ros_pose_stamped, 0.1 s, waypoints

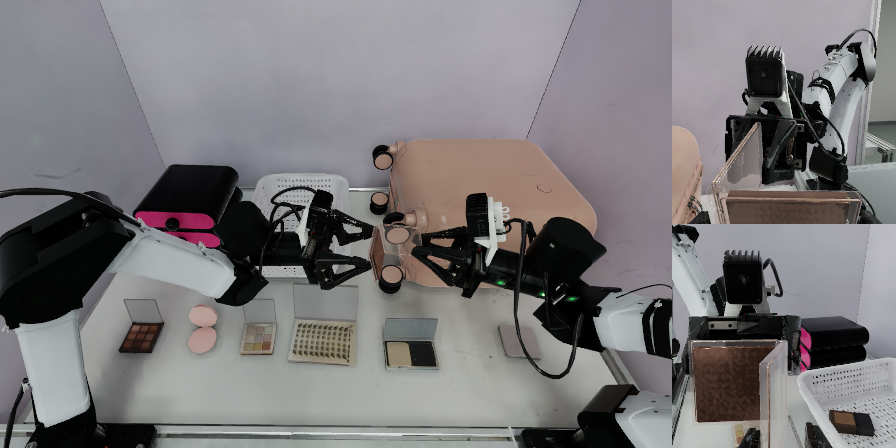R 213 -128 298, 28 96 9, 96 -28 2, 20. L 202 -43 306, -20 -95 23, -98 21 1, 68. Camera -166 0 682, 75 1 -67, 1 -100 0
right_pose: {position: {x: 0.2125, y: -0.1283, z: 0.2977}, orientation: {x: -0.534, y: -0.411, z: -0.596, w: 0.436}}
right_gripper: {position: 0.0204}
left_pose: {position: {x: 0.2019, y: -0.0432, z: 0.3059}, orientation: {x: 0.394, y: -0.477, z: 0.492, w: 0.613}}
left_gripper: {position: 0.0677}

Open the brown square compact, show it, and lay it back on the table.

right_pose: {position: {x: 0.2141, y: -0.1262, z: 0.3044}, orientation: {x: -0.512, y: -0.433, z: -0.551, w: 0.497}}
right_gripper: {position: 0.0107}
left_pose: {position: {x: 0.1954, y: -0.0429, z: 0.3116}, orientation: {x: 0.384, y: -0.483, z: 0.489, w: 0.616}}
left_gripper: {position: 0.0537}
